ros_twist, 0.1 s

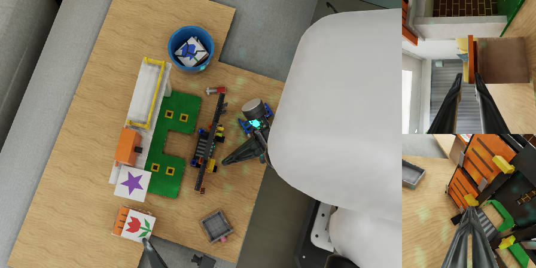R 188 8 85, 68 69 -26, 71 -51 48, 0. L 276 207 84, 76 -65 -1, 0 1 -100, 16. Camera 202 130 955, 6 -17 -98, -94 -34 0

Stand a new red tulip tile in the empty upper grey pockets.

right_twist: {linear: {x: 0.000, y: 0.000, z: 0.000}, angular: {x: 0.00, y: 0.00, z: 0.00}}
right_gripper: {position: 0.000}
left_twist: {linear: {x: 0.009, y: -0.004, z: -0.008}, angular: {x: 0.00, y: 0.00, z: 0.00}}
left_gripper: {position: 0.017}
